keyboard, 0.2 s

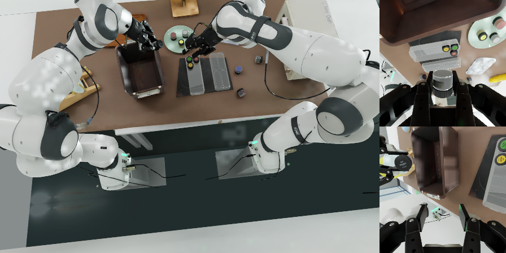R -13 828 569, -70 71 -13, 69 71 13, 57. L -160 829 619, 56 83 7, 1 -9 100, 33. Camera 1086, -1 96 28, 100 1 0

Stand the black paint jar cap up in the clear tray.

L> d18 f5 s9 k1 q2 l2 x33
